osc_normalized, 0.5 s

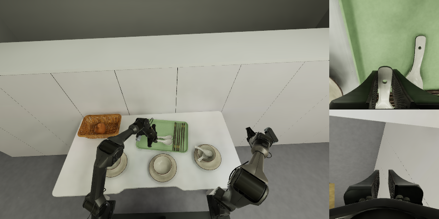R 262 -537 211, 38 -32 -87, 92 23 32, 14. L 386 29 70, -1 -28 -96, 98 -20 4, 15. Camera -115 -40 987, 65 0 -76, -4 -100 -3

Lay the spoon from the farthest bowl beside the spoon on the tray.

[0.000, 0.000, 0.000, 0.000, 0.000, 0.000, 0.73, -0.004, 0.001, -0.128, 0.028, 0.029, -0.001, 1.00]
